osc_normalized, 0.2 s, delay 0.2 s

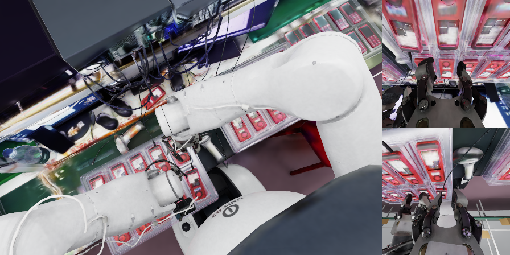R 300 -5 88, -24 4 -97, -13 -99 -1, 23. L 251 114 54, 9 -2 -100, 4 100 -2, 51. Camera 235 25 849, 16 -10 -98, -51 -86 0

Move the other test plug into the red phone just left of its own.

[-0.033, 0.014, -0.028, 0.000, 0.000, 0.000, 0.61, -0.056, 0.001, -0.004, 0.009, 0.023, -0.007, 0.16]
